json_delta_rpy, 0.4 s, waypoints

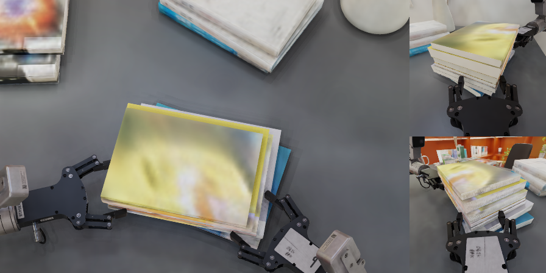R 298 2 58, 29 95 -11, 96 -29 0, 70. L 254 213 55, 64 -76 -13, -76 -64 0, 69. Camera 120 3 801, 33 15 -93, 41 -91 0

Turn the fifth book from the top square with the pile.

{"right": {"position": {"x": 5.8, "y": -7.8, "z": -1.5}, "rotation": {"roll": -0.3, "pitch": 0.0, "yaw": -0.1}}, "left": {"position": {"x": 6.4, "y": 2.1, "z": 0.0}, "rotation": {"roll": 0.1, "pitch": -0.2, "yaw": 0.3}}}
